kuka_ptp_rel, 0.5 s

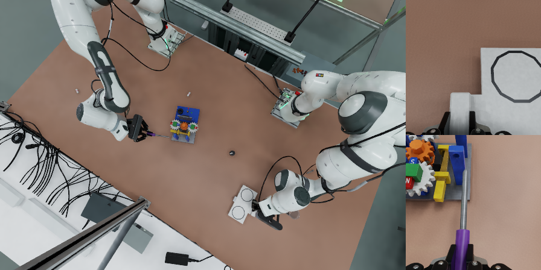R joints -4 43 33 -91 10 130 -97, 606 -164 106, -18 46 -87, 93 37 0, 16. L joints 15 32 -8 -125 1 184 7, 667 593 47, 49 0 -87, 1 -100 1, 24. Camera 594 201 971, -16 -10 -98, -51 86 -1

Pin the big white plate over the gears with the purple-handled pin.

R: GRIP(0.1)
L: PTP_REL {A1 19.58, A2 -12.72, A3 -24.97, A4 -3.23, A5 -3.94, A6 -12.47, A7 12.23}
L: GRIP(0.3)
